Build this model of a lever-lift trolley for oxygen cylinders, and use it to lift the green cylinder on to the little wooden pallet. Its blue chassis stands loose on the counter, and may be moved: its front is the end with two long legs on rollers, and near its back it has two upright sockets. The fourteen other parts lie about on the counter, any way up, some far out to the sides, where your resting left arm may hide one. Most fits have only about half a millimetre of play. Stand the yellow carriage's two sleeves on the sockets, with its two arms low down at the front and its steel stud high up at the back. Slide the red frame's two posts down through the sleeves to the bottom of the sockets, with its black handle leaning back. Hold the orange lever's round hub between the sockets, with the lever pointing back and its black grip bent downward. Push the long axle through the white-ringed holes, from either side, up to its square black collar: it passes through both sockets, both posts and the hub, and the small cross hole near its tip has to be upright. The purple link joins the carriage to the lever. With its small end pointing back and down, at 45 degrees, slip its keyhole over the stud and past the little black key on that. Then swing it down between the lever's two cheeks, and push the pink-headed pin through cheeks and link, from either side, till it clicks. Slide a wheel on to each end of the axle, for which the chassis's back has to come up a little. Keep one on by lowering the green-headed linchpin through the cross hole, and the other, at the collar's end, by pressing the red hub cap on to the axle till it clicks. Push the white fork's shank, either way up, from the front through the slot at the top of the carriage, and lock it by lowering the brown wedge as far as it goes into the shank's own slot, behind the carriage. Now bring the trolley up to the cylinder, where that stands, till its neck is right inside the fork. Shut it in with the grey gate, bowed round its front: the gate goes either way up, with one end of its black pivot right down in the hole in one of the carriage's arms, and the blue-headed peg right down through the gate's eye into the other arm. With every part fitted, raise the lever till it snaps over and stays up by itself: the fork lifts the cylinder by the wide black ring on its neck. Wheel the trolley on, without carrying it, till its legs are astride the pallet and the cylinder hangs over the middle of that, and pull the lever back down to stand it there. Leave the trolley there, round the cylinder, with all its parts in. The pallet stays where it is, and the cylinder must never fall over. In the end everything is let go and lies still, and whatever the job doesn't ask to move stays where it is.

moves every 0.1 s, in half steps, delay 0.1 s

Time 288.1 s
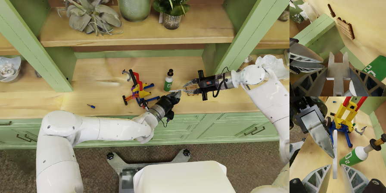C560 R549676360424563519486456589020e618624269 L541679360564518575444577529037e430623285

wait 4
R486514502
R478524504
R474528502
R488518499
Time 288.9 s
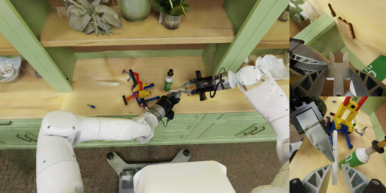C560 R546679361424562519485456588020e617625269 L541679360564518575444577530037e430623286

R490514500
R489516502
R486516502497500500500
R492516501
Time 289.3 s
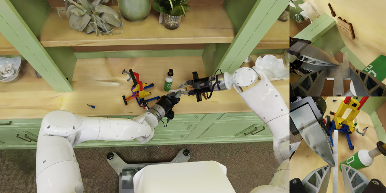C560 R542681362424562519486456589020e616626270 L541679360564518575444577530037e430623286

R494512501
R494510501
R493512503
R492514501
